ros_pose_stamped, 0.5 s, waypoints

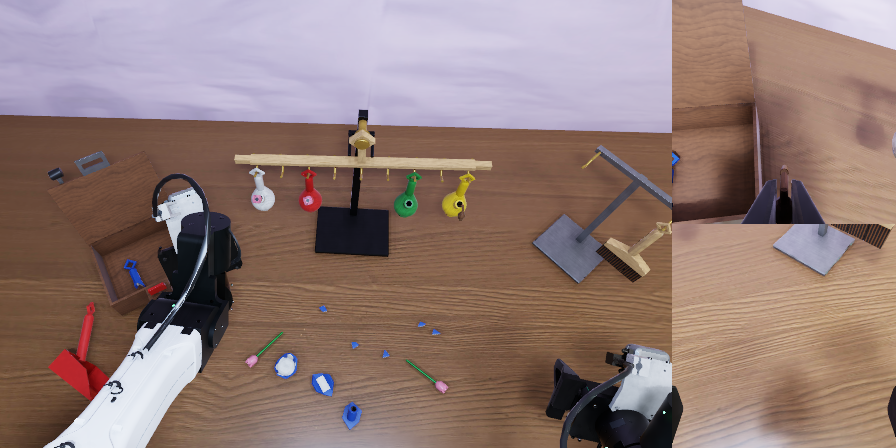R 203 -299 184, 76 -15 -63, -20 -98 0, 96. L 411 266 172, 77 32 -55, 39 -92 2, 10. Camera 66 59 849, 47 -1 -88, 1 -100 2
right_pose: {position: {x: 0.2029, y: -0.2991, z: 0.1840}, orientation: {x: 0.897, y: -0.090, z: 0.430, w: 0.042}}
right_gripper: {position: 0.0957}
left_pose: {position: {x: 0.4112, y: 0.2663, z: 0.1722}, orientation: {x: -0.860, y: -0.182, z: -0.468, w: 0.087}}
left_gripper: {position: 0.0099}

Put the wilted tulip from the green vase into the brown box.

right_pose: {position: {x: 0.2029, y: -0.2991, z: 0.1840}, orientation: {x: 0.898, y: -0.091, z: 0.429, w: 0.041}}
left_pose: {position: {x: 0.4255, y: 0.3887, z: 0.1390}, orientation: {x: -0.870, y: -0.236, z: -0.417, w: 0.113}}
left_gripper: {position: 0.0034}
